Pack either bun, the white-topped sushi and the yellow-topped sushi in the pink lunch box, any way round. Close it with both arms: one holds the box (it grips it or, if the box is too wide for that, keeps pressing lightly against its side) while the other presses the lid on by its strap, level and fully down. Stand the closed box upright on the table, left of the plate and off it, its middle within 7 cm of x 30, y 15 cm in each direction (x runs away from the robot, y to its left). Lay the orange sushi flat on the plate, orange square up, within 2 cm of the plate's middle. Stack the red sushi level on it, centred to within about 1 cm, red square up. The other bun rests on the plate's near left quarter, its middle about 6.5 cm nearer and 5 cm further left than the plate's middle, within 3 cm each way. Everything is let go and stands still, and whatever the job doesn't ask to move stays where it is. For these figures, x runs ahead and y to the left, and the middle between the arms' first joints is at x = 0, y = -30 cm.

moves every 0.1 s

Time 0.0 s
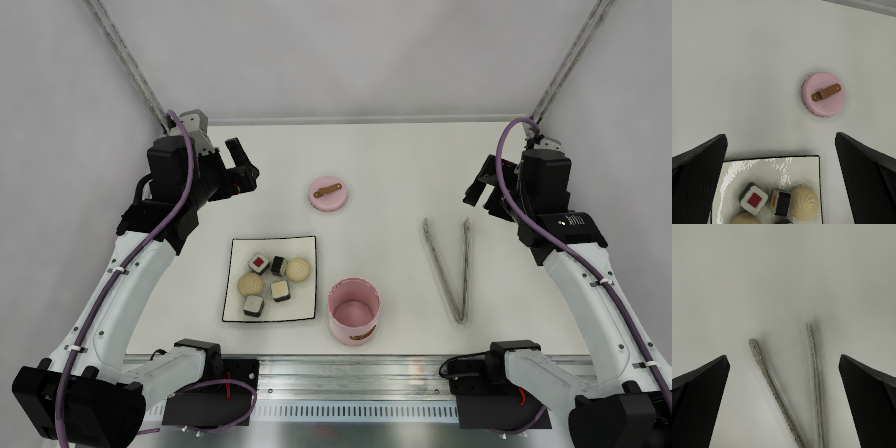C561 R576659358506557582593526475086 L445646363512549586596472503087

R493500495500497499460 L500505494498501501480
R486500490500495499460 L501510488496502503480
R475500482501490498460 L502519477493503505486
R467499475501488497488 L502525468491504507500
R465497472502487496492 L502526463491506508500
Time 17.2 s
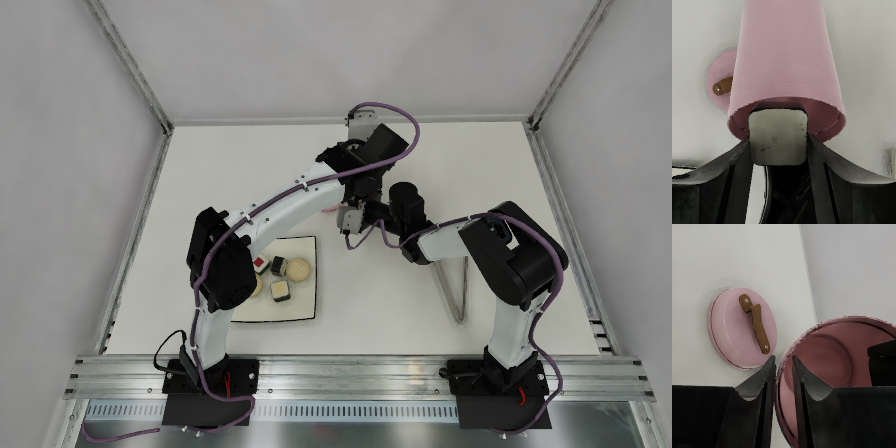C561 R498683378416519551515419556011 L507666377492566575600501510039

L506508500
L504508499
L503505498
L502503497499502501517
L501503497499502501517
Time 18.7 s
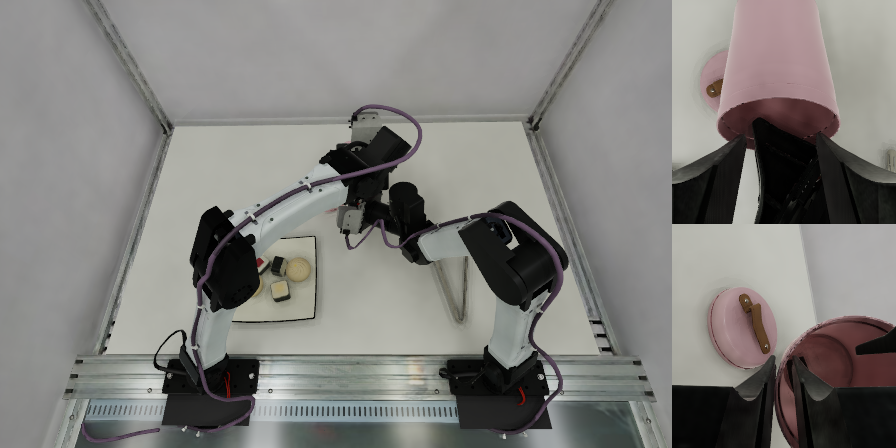C561 R498683378416519551515419556011 L509668377493566575600502508055

L499502499
hold
hold
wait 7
L496493496
L492488493
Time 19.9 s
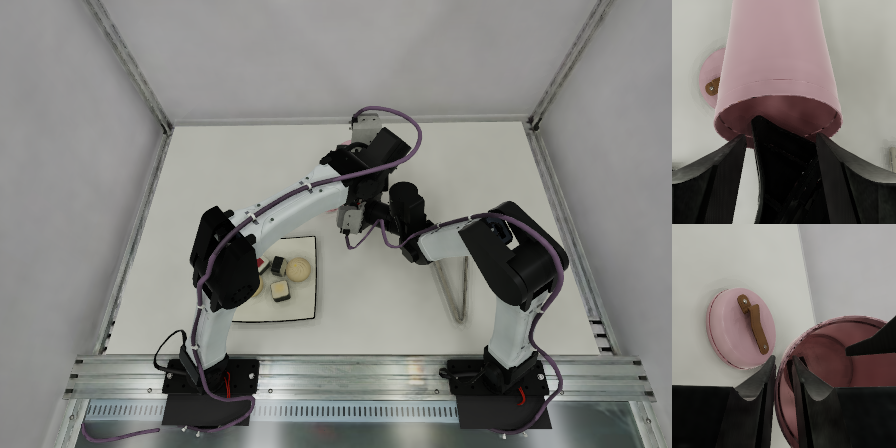C561 R498683378416519551516418556011 L509669376493567574600502508055

L486479487
L480469482
L470463480500502500500
L462463480499505500500
L458470482497507501500
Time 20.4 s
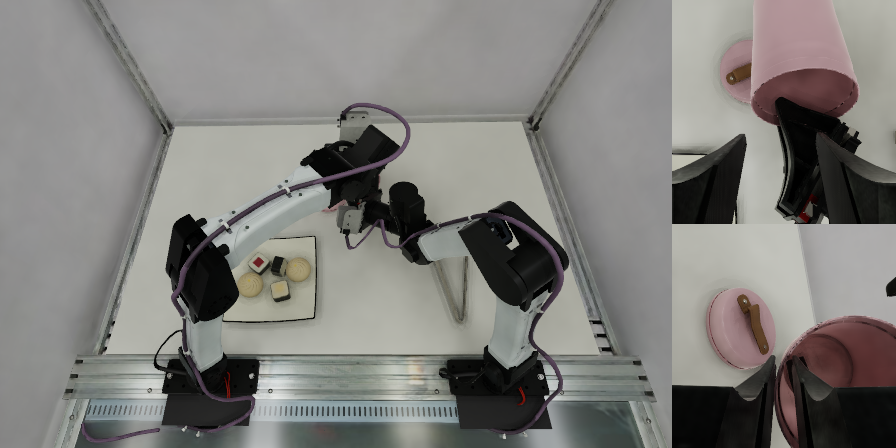C561 R498683378416519551516418556011 L502661370495567574600503505055

L455477485495508503500
L454481487494509503500
L455485485493510504500
L456490480492512504530
L457494477492513504530
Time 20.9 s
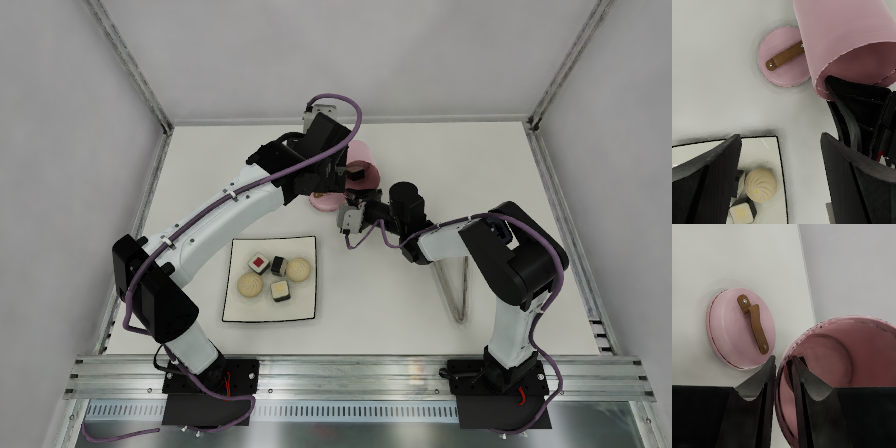C561 R498683378416519551516418556011 L485654365500572570600505495073

L462498477493512503522
L465506475493512503500
L468512473493512503500
L472516474493512503500
L475518475494512502500
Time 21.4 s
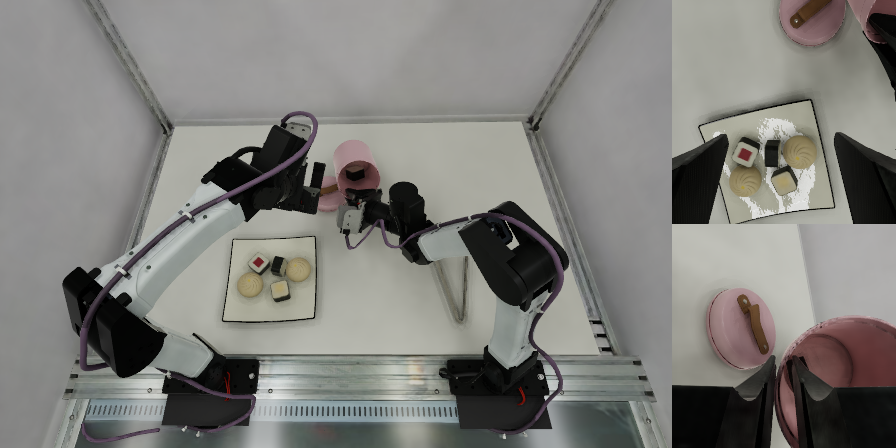C561 R498683378416519551516418556011 L471658355504578562598509482085

L478520475495512501500
L478525474495511501500
L479525474495511501500
L480524476496511500500
L481524477496512500500
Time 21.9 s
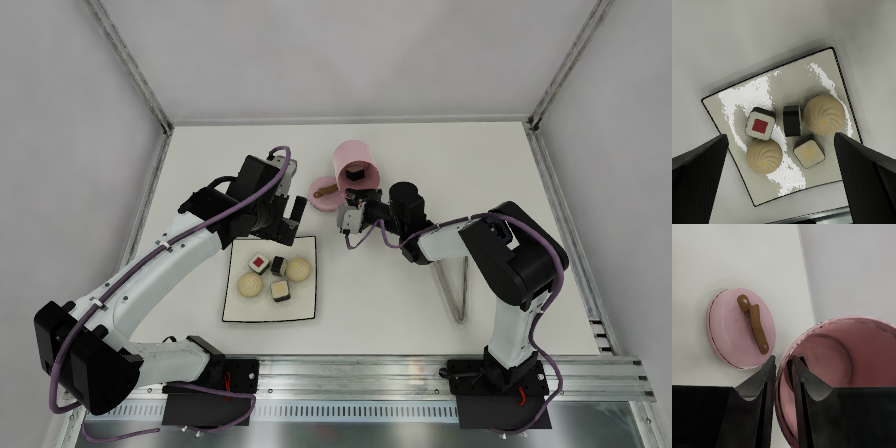C561 R498683378416519551516418556011 L460669343508584554595510470085

L488515486498509499500
L488515485498509499500
L488517484498509499500
L482526477496510500500
L486518483497508500500
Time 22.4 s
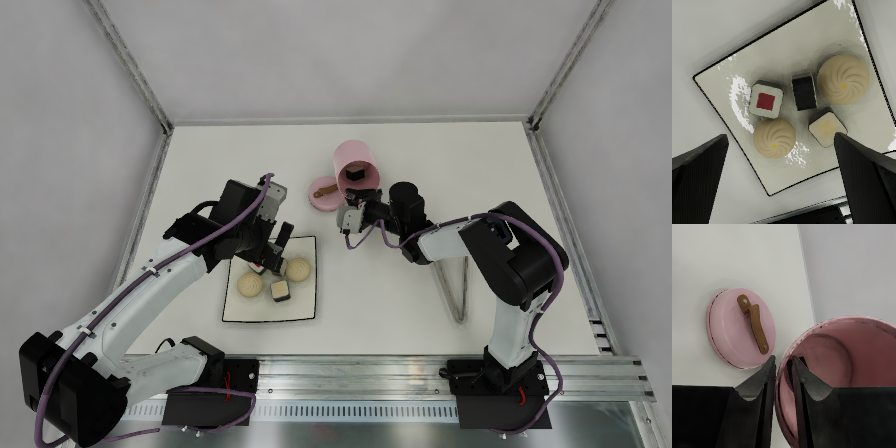C561 R498683378416519551516418556011 L453677334511587548591510461085

L487517484498509500500
L488517485498509500500
L484523480496509500500
L486519482496508500500
L491516487497508499500
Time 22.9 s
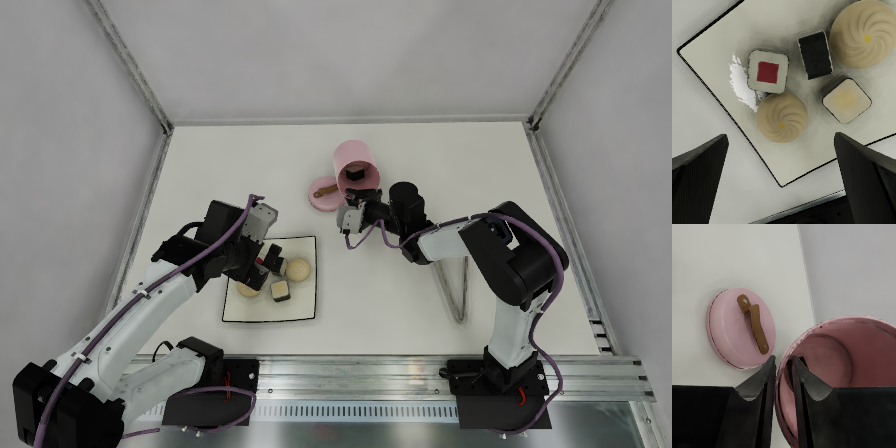C561 R498683378416519551516418556011 L446684327514589544588510453085

L495515490497508499500
L496516491497507499500
L497513493497505499500
L498509496499504499500
L499507497499504499500
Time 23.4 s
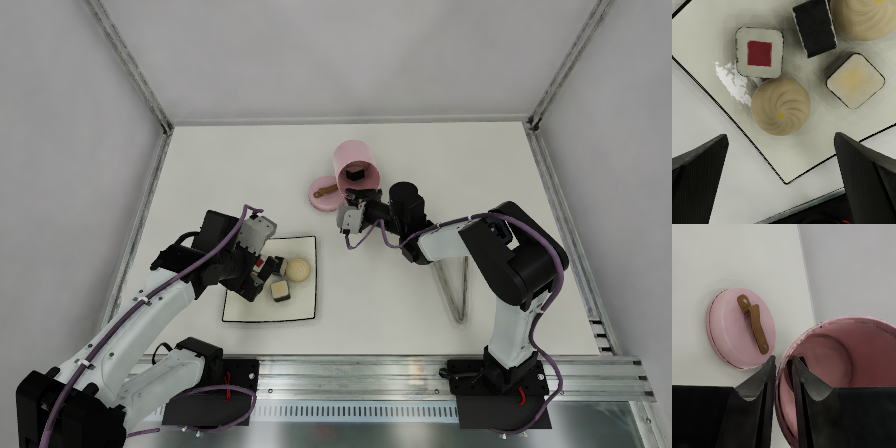C561 R498683378416519551516418556011 L444690323515590540585509447085

L499507498499503498500
L499508497499503498500
L499508497499503498500
L500506498499502498500
L501502500
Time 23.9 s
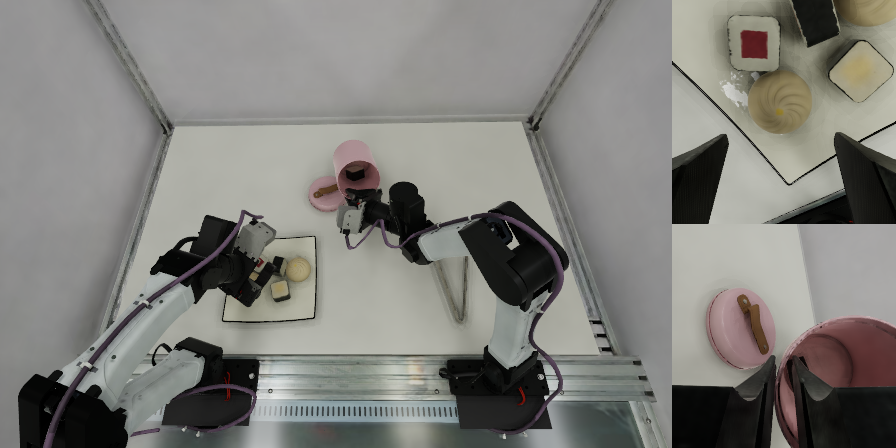C561 R498683378416519551516418556011 L442692321516591538583509445085

L502501501
L503501501
L503501501
L503501501
L502501501
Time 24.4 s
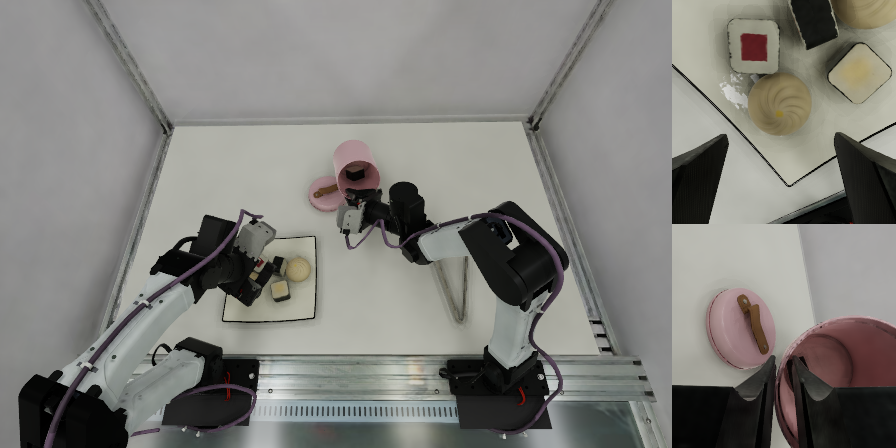C561 R498683378416519551516418556011 L443692322517591539583508445085

hold
hold
hold
hold
hold
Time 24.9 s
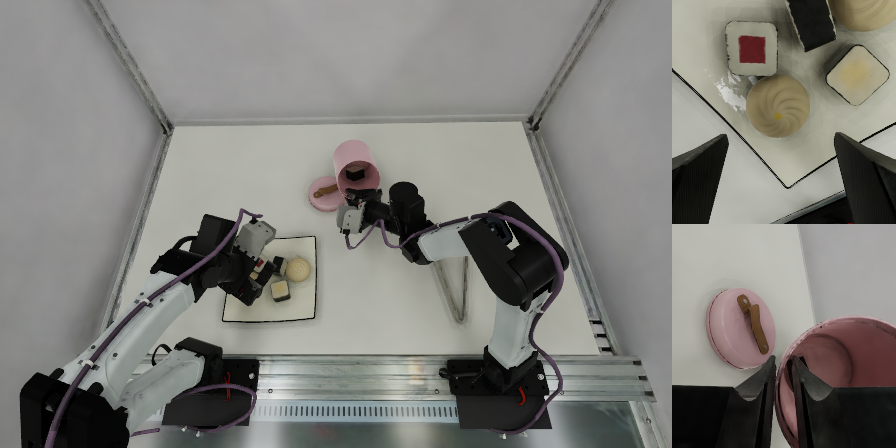C561 R498683378416519551516418556011 L443692322518591538583507445085

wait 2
L500504503500500501492
L500508506500500501491
L500514506500500501493
L500517506
L499518505
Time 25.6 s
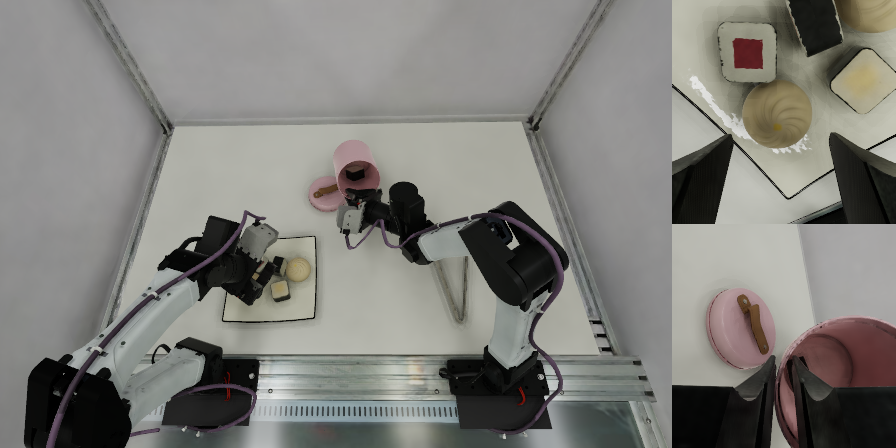C561 R498683378416519551516418556011 L443697322517592536583506444077

L499518506
L499516506503500500500
L500514506503500499500
L501507506503500499500
L501502506503500499500
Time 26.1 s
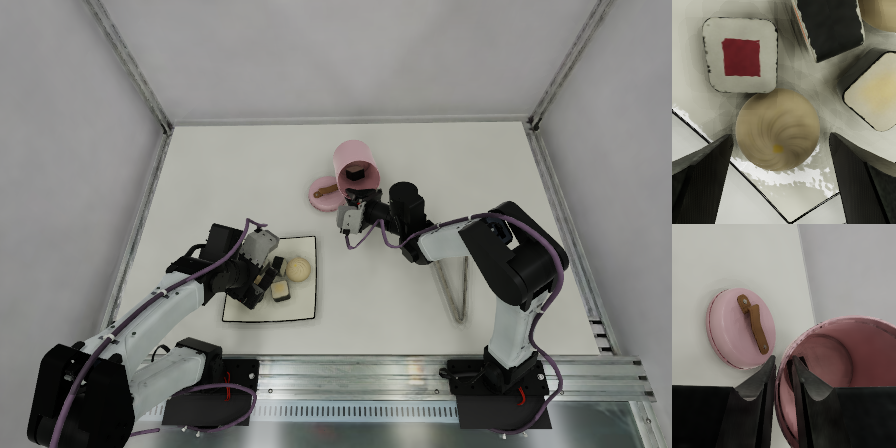C561 R498683378416519551516418556011 L442703323517592536583507445077

L502498505
L501498503
L501499502
hold
L500499501501500500465
